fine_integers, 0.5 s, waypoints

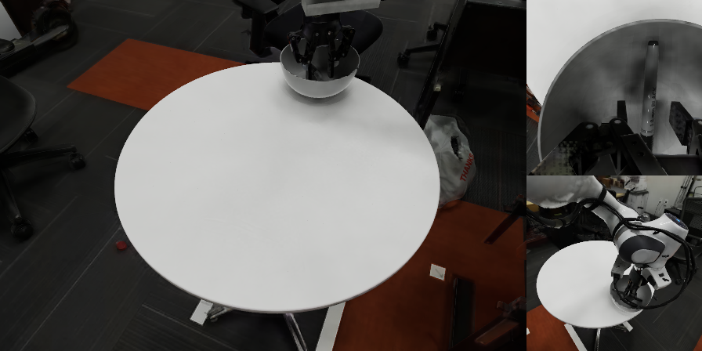R 639 -246 36, -13 20 -97, 85 53 0, 45. Camera 484 402 492, 27 -57 -78, -92 -39 -3
63911,-24600,3621,-14202,-25609,-1674,4496

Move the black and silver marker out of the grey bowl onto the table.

63889,-24570,3540,-14091,-25670,-1667,543
